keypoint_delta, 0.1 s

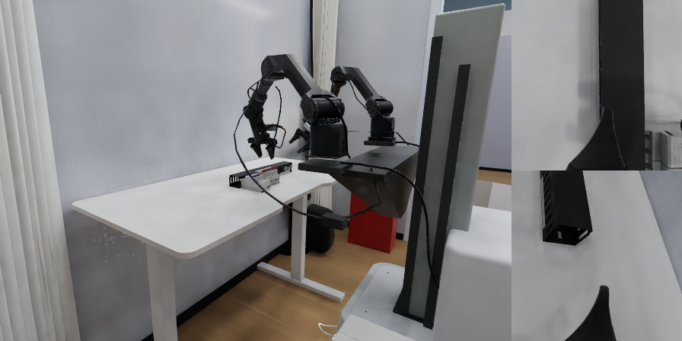R 208 198 1534, -80 57 -18, -55 -58 60, 69. L 47 205 1286, 26 91 33, 78 0 -62, 60. Camera 314, 0 21 98, 100 0 0

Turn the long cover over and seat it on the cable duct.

R500500500502502498497497503 L518447482469515463476517457
